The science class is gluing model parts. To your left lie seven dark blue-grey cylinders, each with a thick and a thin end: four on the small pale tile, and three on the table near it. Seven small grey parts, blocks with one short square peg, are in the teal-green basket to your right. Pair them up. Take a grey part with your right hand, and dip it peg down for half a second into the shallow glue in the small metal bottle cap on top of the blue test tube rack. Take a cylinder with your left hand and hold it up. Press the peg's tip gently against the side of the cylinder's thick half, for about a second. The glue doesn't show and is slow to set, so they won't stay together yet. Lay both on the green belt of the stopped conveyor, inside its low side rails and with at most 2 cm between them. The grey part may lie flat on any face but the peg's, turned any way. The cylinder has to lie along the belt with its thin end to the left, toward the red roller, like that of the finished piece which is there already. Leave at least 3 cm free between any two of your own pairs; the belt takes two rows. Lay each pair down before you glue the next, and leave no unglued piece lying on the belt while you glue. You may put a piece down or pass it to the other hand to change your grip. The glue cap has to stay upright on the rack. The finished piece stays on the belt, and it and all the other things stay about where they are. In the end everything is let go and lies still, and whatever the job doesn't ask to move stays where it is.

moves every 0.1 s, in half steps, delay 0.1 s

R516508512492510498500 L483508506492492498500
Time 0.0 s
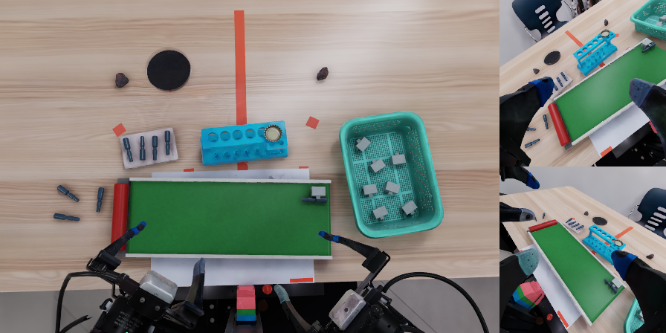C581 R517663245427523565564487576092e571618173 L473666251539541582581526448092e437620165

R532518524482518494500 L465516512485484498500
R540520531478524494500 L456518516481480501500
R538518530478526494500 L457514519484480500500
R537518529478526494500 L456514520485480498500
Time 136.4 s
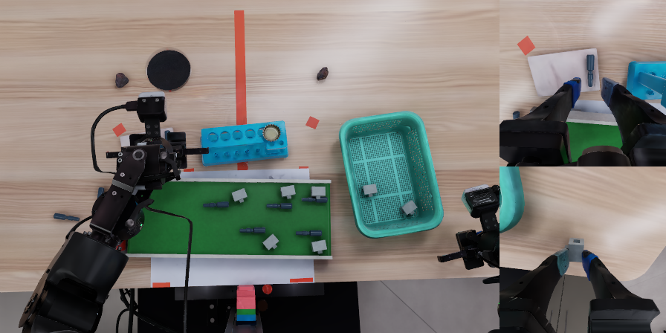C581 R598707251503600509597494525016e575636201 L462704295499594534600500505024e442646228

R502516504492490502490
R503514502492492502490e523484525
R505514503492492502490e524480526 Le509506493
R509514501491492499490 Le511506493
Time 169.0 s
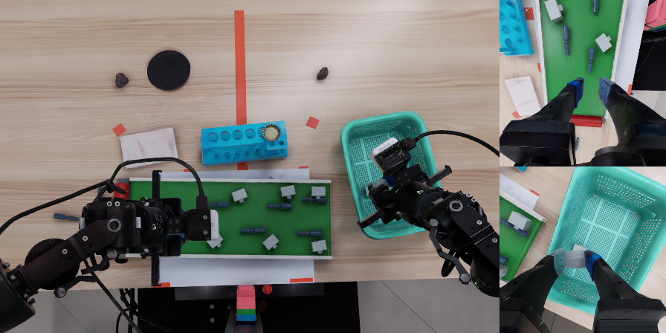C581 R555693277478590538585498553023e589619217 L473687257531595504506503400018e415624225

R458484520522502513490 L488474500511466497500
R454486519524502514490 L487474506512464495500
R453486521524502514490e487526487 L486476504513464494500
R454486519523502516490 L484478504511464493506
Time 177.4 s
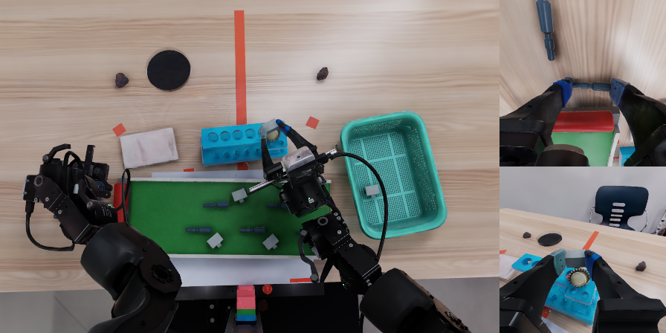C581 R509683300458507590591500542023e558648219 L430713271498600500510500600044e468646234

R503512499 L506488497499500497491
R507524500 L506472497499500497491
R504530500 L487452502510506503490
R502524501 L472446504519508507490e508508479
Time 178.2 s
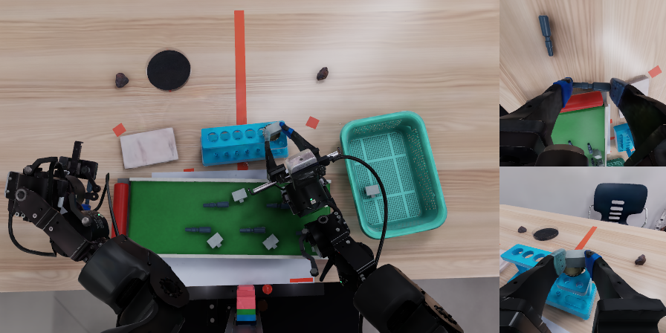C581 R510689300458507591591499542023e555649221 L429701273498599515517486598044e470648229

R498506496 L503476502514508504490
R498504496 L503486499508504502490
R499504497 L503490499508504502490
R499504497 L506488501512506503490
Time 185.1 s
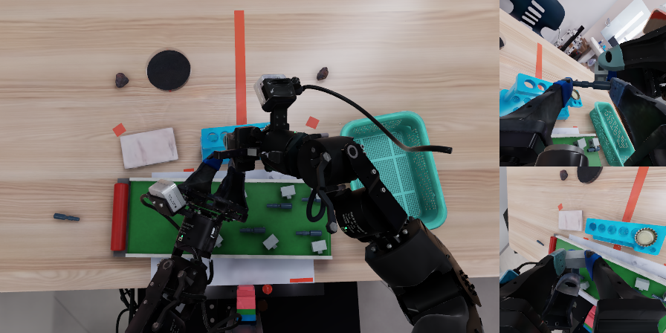C581 R494669289442576530582553523023e558643234 L492672285535499594565428475044e454649193

R499502497
R499502497
R499502497
R499502497
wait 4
R500498507 L480504491494502503490
R500494516 L457508482486504508490
R487502513505494496490 L434506482485502510490
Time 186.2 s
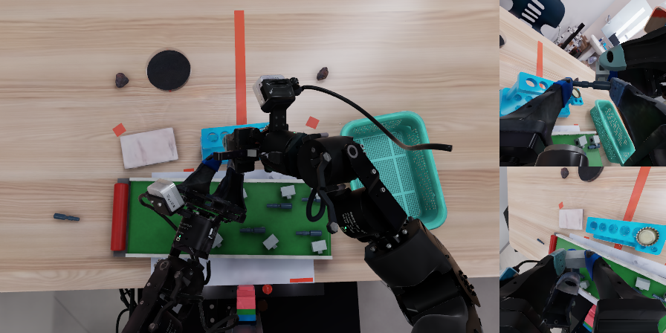C581 R494669289442576528581553523023e557643234 L491673284537503593566428476044e451649193

R473508507512486491490 L426504487486502508490
R470514499511484490490 L435500492489502507490
R473516495511482490490 L434500494490502508490
R472520493514480488490 L432500493489502507490
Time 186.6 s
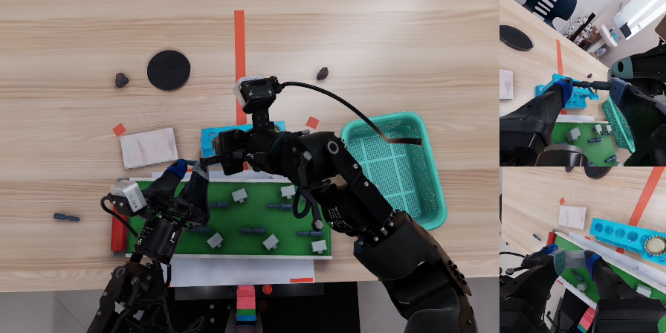C581 R489672289443578526581548533023e554643237 L477674282538513592569430482044e442645189

R471520490513482489490 L434500494489502507490
R472520488513482489490 L436498495489504507490
R472520488514480488490 L430500496488504509490
R473518487513480489490 L434500498490502508490
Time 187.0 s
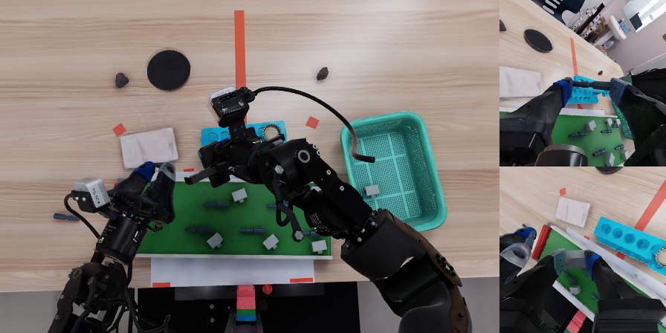C581 R483676285446580525579538548023e552643238 L464674281538523589573433486044e434640188

R474518489513480489490 L438500496490502508490
R474522489514480488490 L431502494488504509490
R474520489513482489490e480502502 L434502498489502507490
R475520488513480489490 L434502498489502507490e483484502
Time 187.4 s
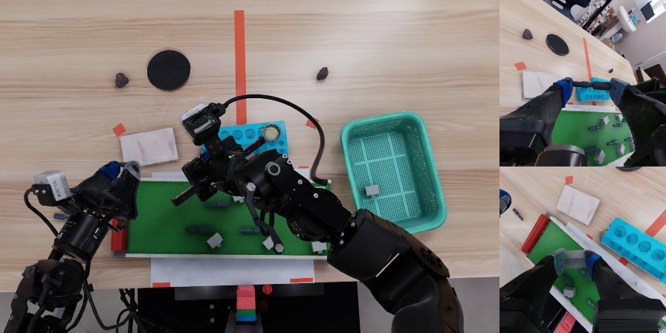C581 R478681282449583524573527562023e548643239 L451674282539531587576436489044e426635189

R474524485513480489490 L429504495486504508490e486488501
R475524483511480490490 L429502498488500509490
R478522487511482490490 L437504500488500509490
R480520491513482489490 L448504497487502506490
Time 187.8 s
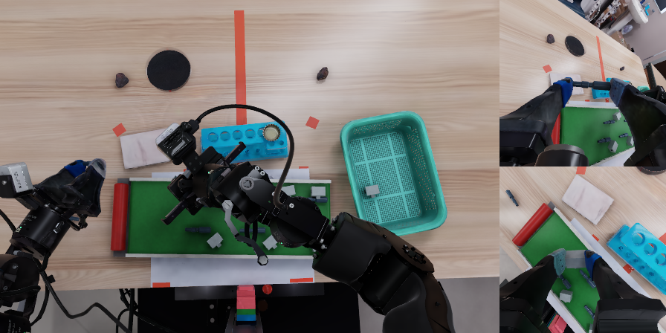C581 R473686278452585523565517574023e545644240 L439674282539540583579439493044e423632190

R482518492512484491490 L452502499491502507490e499502506
R484514495509488493490 L462498501494502506490e510514503
R488514500509490493490 L480498502
R490512501509490493490 L493498500
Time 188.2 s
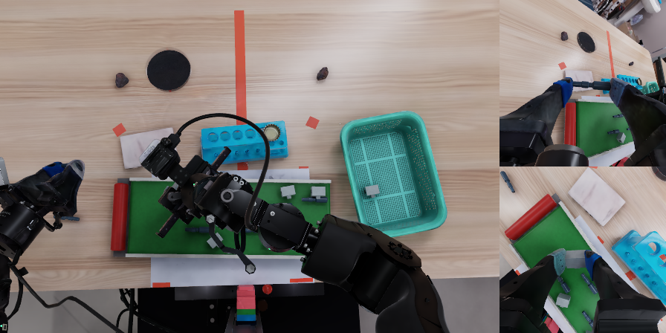C581 R469690275455586523558509581023e542644240 L431674281538547580581442495044e422632191

R491512499508490495490
R492510502506492497490 Le521520496
R494510503508494495490 Le525524496
R494508503508494495490 L499496502
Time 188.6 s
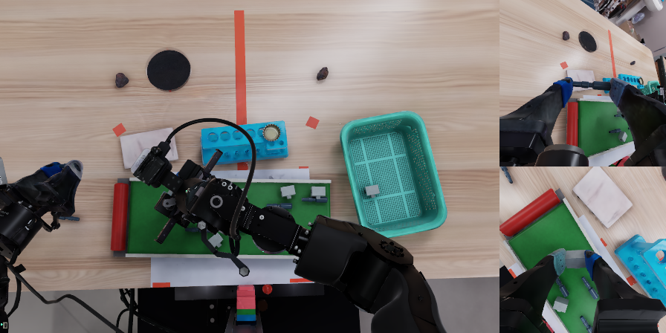C581 R468692273457587523553505585023e539643241 L431675281538547579581442496044e423633191

R493508500506492497490
R495504504505494499490e492506490
R498500508e494506490 Le518516501
R500500504 Le516516500
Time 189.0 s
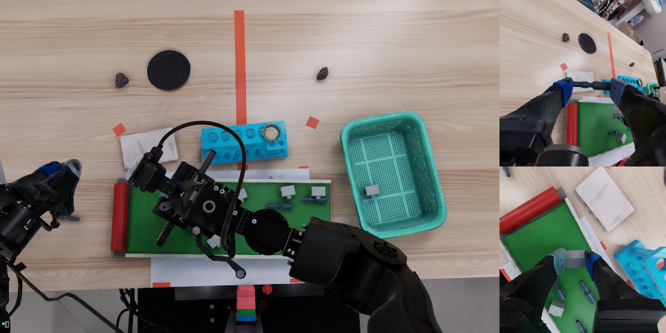C581 R466694273457587524549500587023e538644240 L430674281538547580581442496044e425635191

R502500504
R501500505
R501500505
R502500504
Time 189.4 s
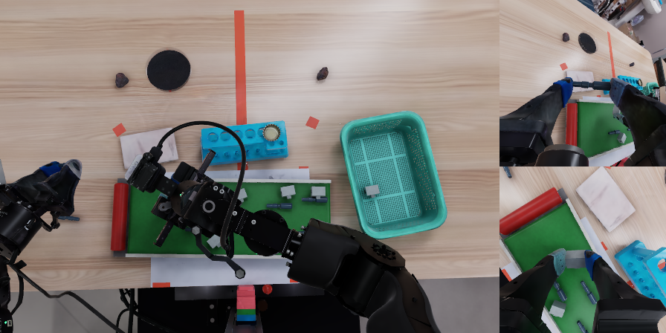C581 R466694273457587524549500587023e537644240 L430674281538547580581442496044e426636191

hold
hold
hold
hold
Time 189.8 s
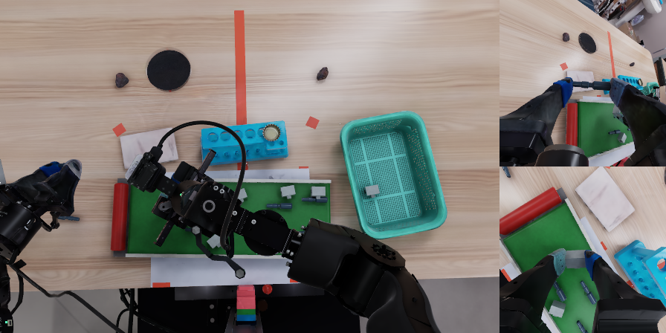C581 R466694273457587524549500587023e537644240 L430674281538547580581442496044e426636191

R502516501
R505534503
R508540498
R503532495
R497524494 Le515514502
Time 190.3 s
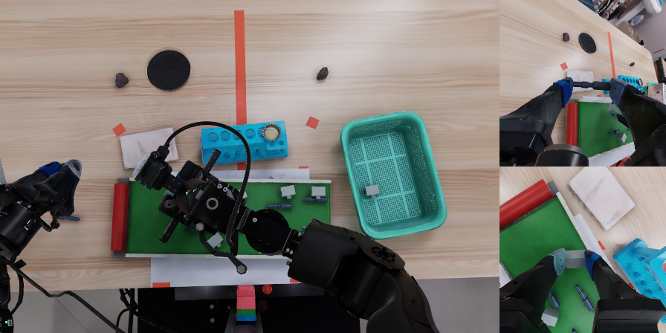C581 R468699275457587525550500587023e537644239 L430674281538547580581442496044e427637191

R497522494 Le520516502
R499518495
R499514495e491506488
R499510495e492506486
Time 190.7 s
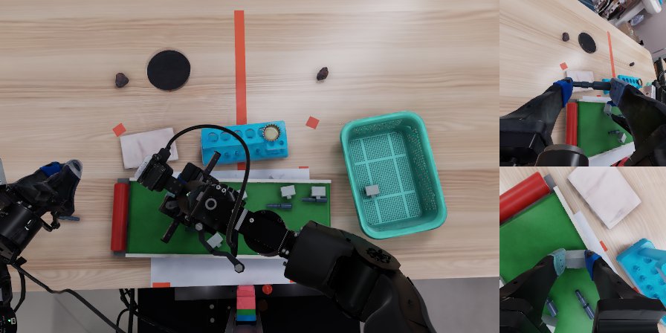C581 R468703275458587525550499587023e536645238 L430674281538547580581442496044e428638191

R497508494
R498504496
R498504496 Le516512505
R499504497500500500515 Le517514503
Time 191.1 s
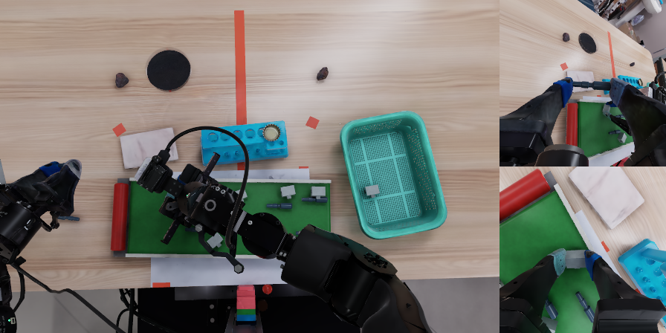C581 R467704274457587525550500587023e535645237 L430674281538547580581442496044e429638191

R500502496500500500515
R500502496498500499511 L512504495490502506490
R499500497 L527508490481504512490
R498482499 L539510486477508515490
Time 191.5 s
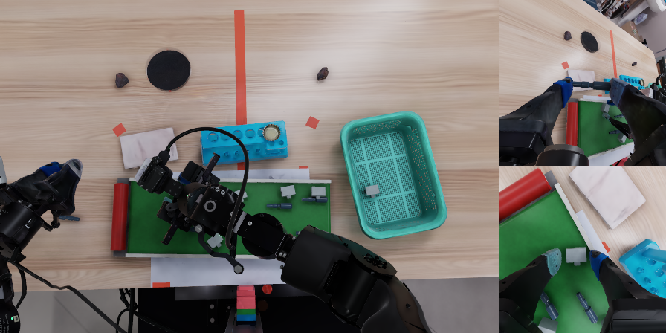C581 R467704274457587525549500587037e535646237 L431675281536551578583444498044e430640192

R498468499 L541516482476508514490
R518452501497508501500 L535516484478508513490
R545448506492518498500 L531514486480508511490
R544454508492516498500 L525512489483506509490
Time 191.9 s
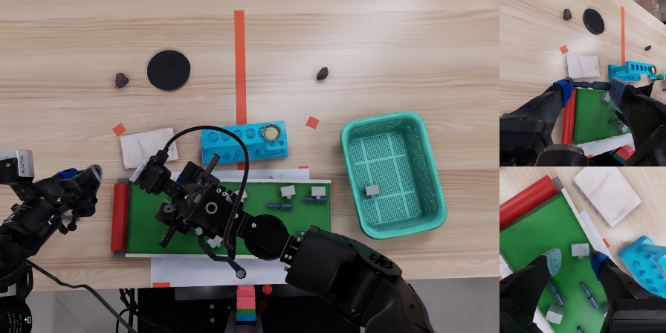C581 R469698273459588524552501585037e538646237 L438678279534566567588452503044e429639191

R546460504494514499500 L523508493485504510490
R559466502492516498500 L523510493485504510490
R567470505493518496500 L525508494485506510490
R566476499490516497500 L525510494485506510490
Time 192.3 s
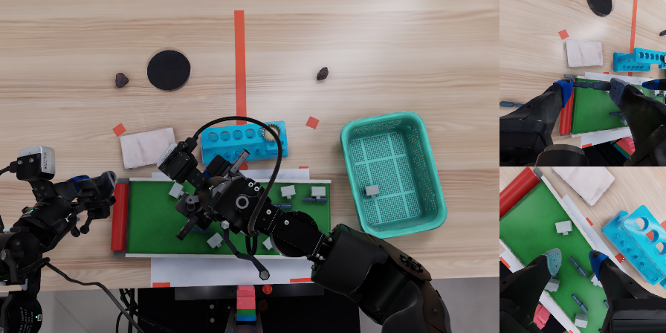C581 R480690274464590523561504579037e546645236 L442681276531575558591459506044e429639193

R568480498489516498500 L525508494485504510490
R571484502490516497500 L526508492485504510490
R571486502491516495500 L525508494485506510490
R572488500490516497500 L525510494485506510490
